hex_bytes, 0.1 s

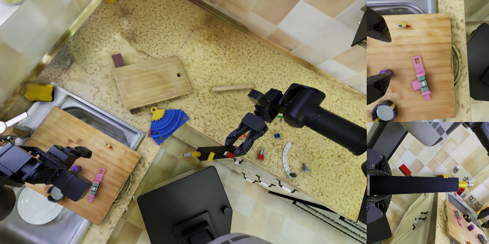R 270 670 24, -63 27 -73, -41 68 61, 32. L -244 686 -19, 13 99 -5, -53 2 -85, 55. Camera 799, 14 97 19, 99 -14 0

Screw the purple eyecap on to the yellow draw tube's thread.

7F17E77E881D7EA7E6FFF7E581E8058027DA7EE641
